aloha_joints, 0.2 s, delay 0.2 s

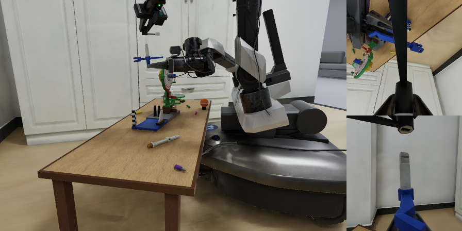R joints 71 160 -119 -65 -48 -29, 343 232 572, 94 34 -3, 34 -94 6, 12. L joints 0 77 -77 32 -35 -148, 359 242 701, 54 -55 -63, 70 71 -3, 20. Camera 76 1048 600, 21 -95 -25, -98 -21 0
[0.002, 1.351, -1.350, 0.555, -0.602, -2.588, 0.21, 1.248, 2.785, -2.082, -1.131, -0.844, -0.507, 0.13]

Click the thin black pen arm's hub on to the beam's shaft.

[-0.002, 1.357, -1.340, 0.585, -0.600, -2.589, 0.00, 1.246, 2.778, -2.076, -1.130, -0.830, -0.505, 0.00]
